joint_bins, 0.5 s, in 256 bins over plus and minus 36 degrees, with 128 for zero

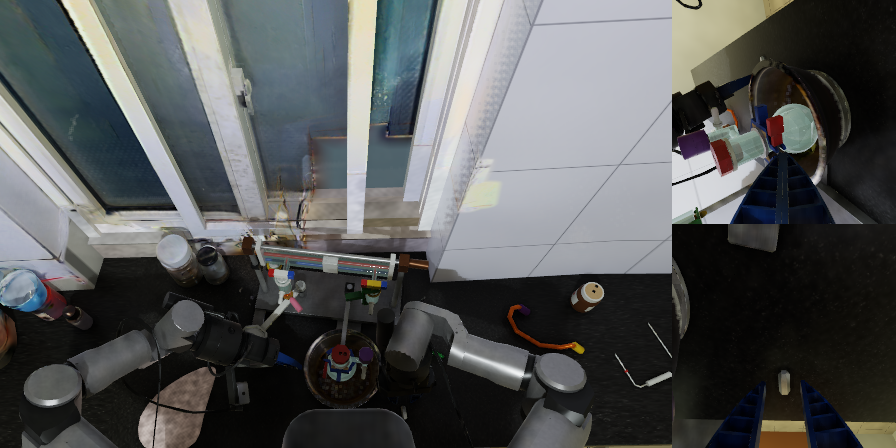R joints -56 -51 64 -106 -77 88 -30, 242 -159 39, -24 -2 -97, 8 -100 0, 28. L joints -65 72 -86 -97 153 44 -73, 308 78 132, -15 -80 -58, 11 57 -81, 0. Camera 45 -24 1316, 45 1 -89, -1 -100 -2

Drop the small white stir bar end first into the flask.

133 130 131 130 134 124 127 70 128 128 128 128 128 128 128 0
